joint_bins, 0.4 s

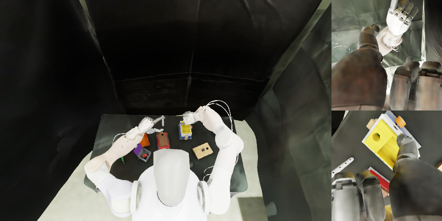R joints 111 -23 -57 58 -124 -47 32, 583 -152 156, 50 4 -87, 4 -100 -2, 83, tips -60 -50 201, -57 -149 200, -22 -78 97, -3 -80 91, 16 -85 80. L joints 57 -47 20 87 -99 -41 27, 497 43 270, 34 -87 -36, 56 -12 82, 81, tips -56 52 198, -55 148 198, -25 78 97, -3 80 93, 15 86 83. Camera -113 10 1352, 56 0 -83, 0 -100 -1

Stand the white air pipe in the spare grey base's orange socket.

112 131 156 126 165 152 107 229 128 128 128 128 128 128 128 128 128 128 128 128 128 128 128 128 128 128 128 128 128 128 216 128 128 128 128 128 128 128 128 128 128 128 128 128 128 128
